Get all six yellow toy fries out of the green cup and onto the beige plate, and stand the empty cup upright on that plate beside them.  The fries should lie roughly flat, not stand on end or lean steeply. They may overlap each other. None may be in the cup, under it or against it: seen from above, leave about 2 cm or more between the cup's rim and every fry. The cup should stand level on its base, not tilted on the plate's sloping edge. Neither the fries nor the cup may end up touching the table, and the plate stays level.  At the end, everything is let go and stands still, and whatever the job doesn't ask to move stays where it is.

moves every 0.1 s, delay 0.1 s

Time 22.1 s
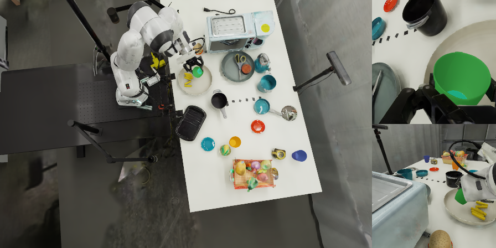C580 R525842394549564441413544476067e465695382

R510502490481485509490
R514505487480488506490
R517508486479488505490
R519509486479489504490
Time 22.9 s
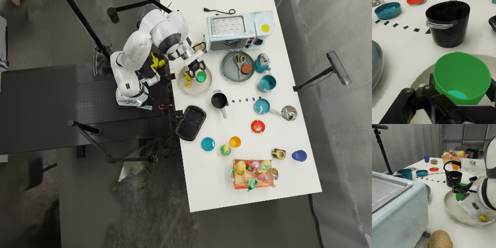C580 R532846385554550432419510443067e473704385

R511503498489494500490
R510502499491494499490
R509502500492495499490
R507503501494496498490
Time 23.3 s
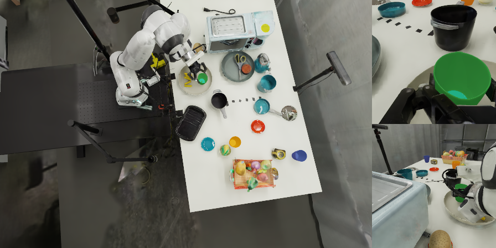C580 R534849383556545431422502438067e476708388

R506503502495497498490
R505503503496497498490
R504500503497498498490
R503500504498498498490
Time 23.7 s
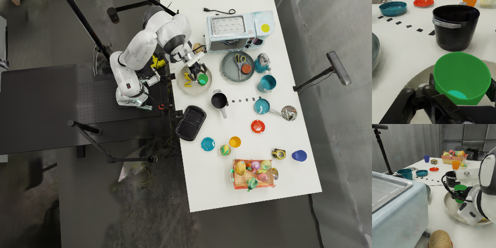C580 R535850383557543430422500437067e478710389

R503500503499498498490
R503500503499498498490
R503500503499498498490
R503500504499498498490
R502500503
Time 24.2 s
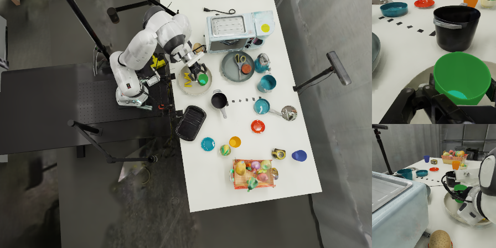C580 R535850383557542430423500436067e478710389

R501500503
R501500502
hold
hold
